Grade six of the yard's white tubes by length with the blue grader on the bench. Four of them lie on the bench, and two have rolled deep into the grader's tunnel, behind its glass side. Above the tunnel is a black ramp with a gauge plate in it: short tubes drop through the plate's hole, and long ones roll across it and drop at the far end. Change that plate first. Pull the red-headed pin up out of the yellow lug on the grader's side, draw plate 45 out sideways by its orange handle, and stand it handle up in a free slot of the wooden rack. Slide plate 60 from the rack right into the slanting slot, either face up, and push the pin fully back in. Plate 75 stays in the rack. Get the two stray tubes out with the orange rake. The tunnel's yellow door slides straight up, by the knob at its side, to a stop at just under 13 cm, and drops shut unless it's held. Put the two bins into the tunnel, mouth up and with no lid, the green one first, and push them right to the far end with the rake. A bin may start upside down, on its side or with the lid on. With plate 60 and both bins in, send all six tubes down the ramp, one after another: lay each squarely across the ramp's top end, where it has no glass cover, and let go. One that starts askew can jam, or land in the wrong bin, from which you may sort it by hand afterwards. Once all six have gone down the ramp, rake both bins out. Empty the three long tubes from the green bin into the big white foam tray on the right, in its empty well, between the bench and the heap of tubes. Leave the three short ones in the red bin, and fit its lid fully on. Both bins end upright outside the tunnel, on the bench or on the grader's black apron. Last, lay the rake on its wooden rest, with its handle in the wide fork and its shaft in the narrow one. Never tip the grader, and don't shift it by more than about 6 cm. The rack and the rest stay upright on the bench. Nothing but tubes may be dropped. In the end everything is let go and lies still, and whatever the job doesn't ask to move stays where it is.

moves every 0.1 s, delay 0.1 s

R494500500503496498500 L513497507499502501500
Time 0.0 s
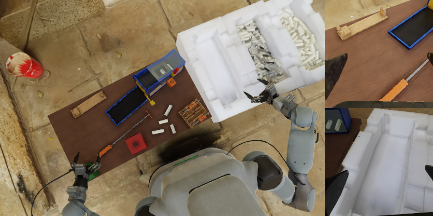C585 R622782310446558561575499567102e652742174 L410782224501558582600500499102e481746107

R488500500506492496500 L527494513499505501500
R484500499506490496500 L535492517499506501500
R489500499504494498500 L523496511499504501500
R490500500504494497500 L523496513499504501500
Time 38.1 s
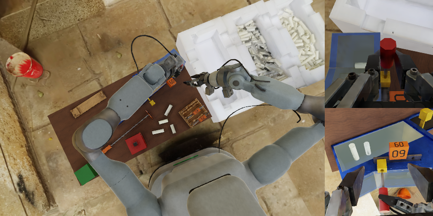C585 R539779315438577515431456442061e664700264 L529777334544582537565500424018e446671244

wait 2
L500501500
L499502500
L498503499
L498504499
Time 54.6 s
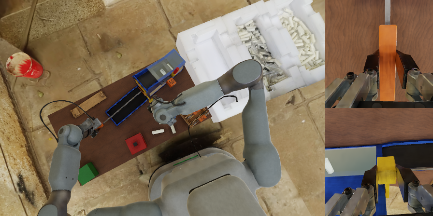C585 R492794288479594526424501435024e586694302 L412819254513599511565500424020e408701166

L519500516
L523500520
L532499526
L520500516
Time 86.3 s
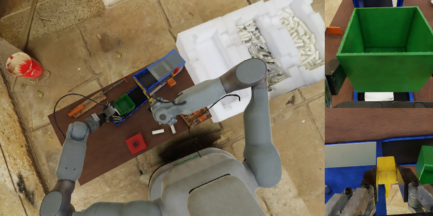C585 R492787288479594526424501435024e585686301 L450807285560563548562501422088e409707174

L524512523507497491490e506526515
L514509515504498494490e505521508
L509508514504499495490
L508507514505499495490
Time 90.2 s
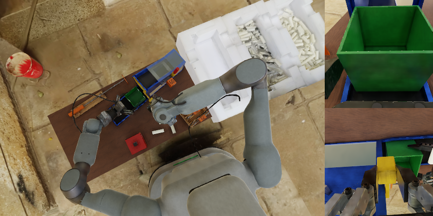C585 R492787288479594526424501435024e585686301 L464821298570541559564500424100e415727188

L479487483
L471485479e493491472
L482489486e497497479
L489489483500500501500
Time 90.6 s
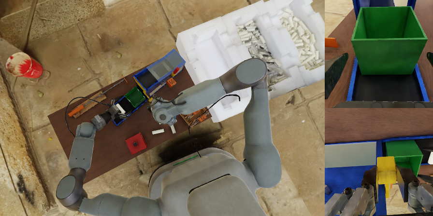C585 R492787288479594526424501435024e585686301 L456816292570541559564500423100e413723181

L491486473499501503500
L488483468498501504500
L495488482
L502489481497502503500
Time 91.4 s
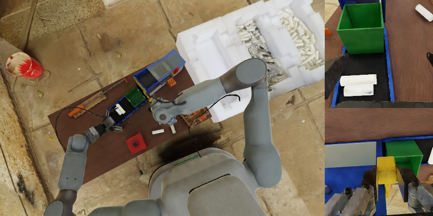C585 R492787288479594526424501435024e585686301 L452807272567553553561502421100e410709162

L507489470495504508500
L507485466494504509500
L509489478496503506500
L509488479497504506500
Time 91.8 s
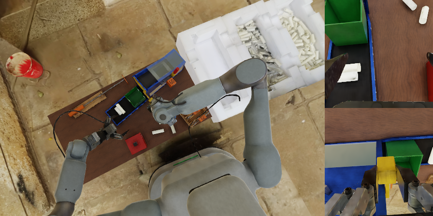C585 R492787288479594526424501435024e585686301 L453803261563564545557502418100e411701153

L507488472496504508500
L508485467495504509500
L509489478497503506500
L508487479497503505460
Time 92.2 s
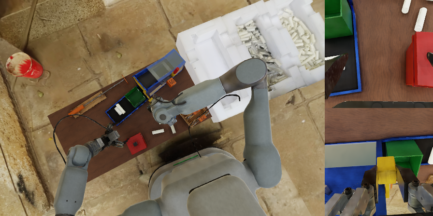C585 R492787288479594526424501435024e585686301 L455799249557573538553503415100e413695144

L505487471496503507460
L505485470496503507460
L507488478497502504474
L508494483498502504485
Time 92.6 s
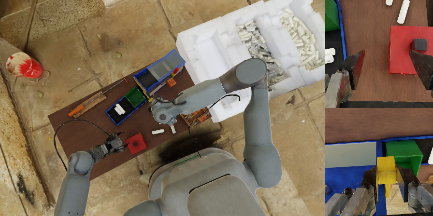C585 R492787288479594526424501435024e585686301 L457795239552580531549502413056e416690136

L508499483497503504494
L509499484497503504500e502489497
L507499487498502503500e502489498
L505500489498502502500
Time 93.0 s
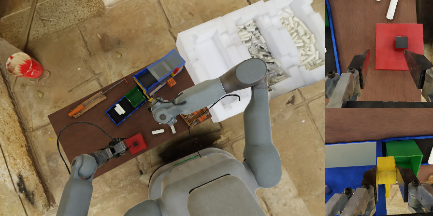C585 R492787288479594526424501435024e585686301 L460794232548584527546501411047e418686133

L504501491498501502500
L503500492
L503500493499501502500
L502501494
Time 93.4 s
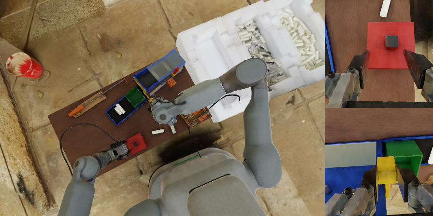C585 R492787288479594526424501435024e585686301 L461794229546585524545501411047e419684132

L503500494499501501500
L502501494499501501500
L502501495
L501500497
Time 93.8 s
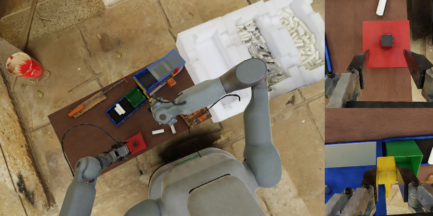C585 R492787288479594526424501435024e585686301 L462794227545586523544501410047e419684132

hold
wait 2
L504510501
L509519504499499501500
L512522505
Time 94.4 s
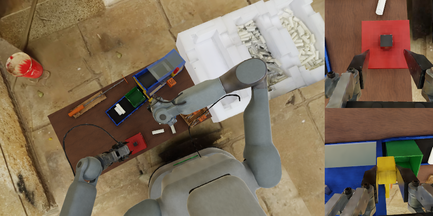C585 R492787288479594526424501435024e585686301 L463796228544587523544501410047e418685133

L511520504
L509519504
L509519504
L505512502
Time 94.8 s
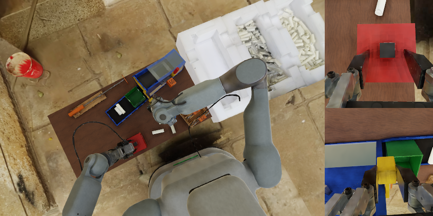C585 R492787288479594526424501435024e585686301 L467804230544587522544500410047e416689138

L501505500500500500460
L499502500500500500460
L499501500500500500464
L499501500500500500481
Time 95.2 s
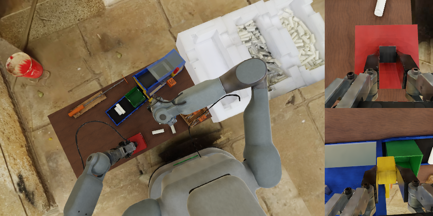C585 R492787288479594526424501435024e585686301 L468805230544587522544500410020e415691139

L499501500500500500481
L499501500500500500481
L499485500
L499469500
L500475503
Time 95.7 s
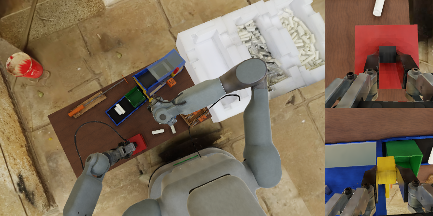C585 R492787288479594526424501435024e585686301 L468802229545587521544499410020e415690138

L501491503
hold
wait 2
L499498515500501500490
L497498530499503499490
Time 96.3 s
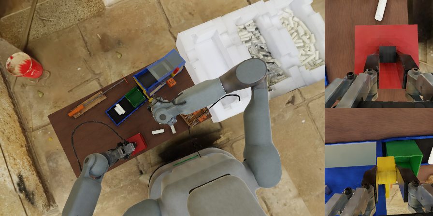C585 R492787288479594526424501435024e585686301 L468798230544587521544500410020e416689137

L494498541500504499490
L493499527
L496498526499500501490
L499497531
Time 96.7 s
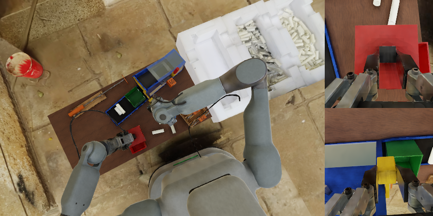C585 R492787288479594526424501435024e585686301 L467798241546587518540498409020e412697147

L501494542499500500490
L498497526
L502503525500498500490
L507510529499497500490
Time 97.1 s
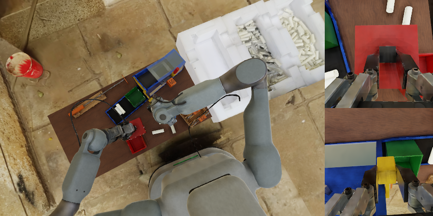C585 R492787288479594526424501435024e585686301 L468797253546587516541496409020e410704158

L511512535500497500490
L505507522e501517517
L506515515502495500490e503515507
L511525516503491500490
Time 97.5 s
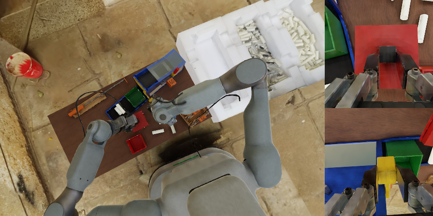C585 R492787288479594526424501435024e585686301 L471801263545587519544496411020e410711166

L515529513502491500490
L510519507501495500490
L507517501500495500490
L505518500500494500490
